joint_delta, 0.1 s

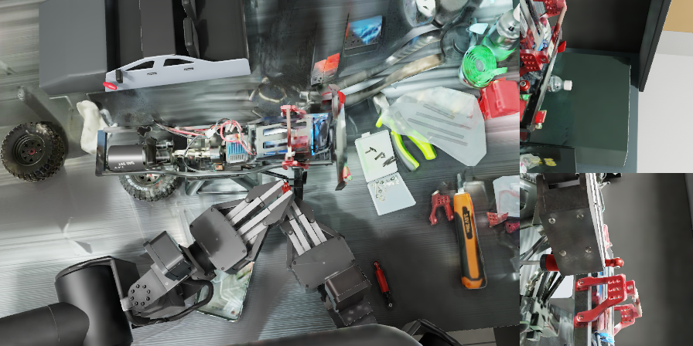R joints 30 -21 36 -104 0 -22 -19, 274 -29 100, 92 38 -10, 38 -92 -5, 6. L joints -27 50 -93 -103 29 -39 17, 279 -20 161, 53 -85 5, -85 -53 9, 11. Camera 144 -24 852, 24 4 -97, -10 -99 -7

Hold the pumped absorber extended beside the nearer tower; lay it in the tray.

R492502498508497496503494 L496497503502505498497489
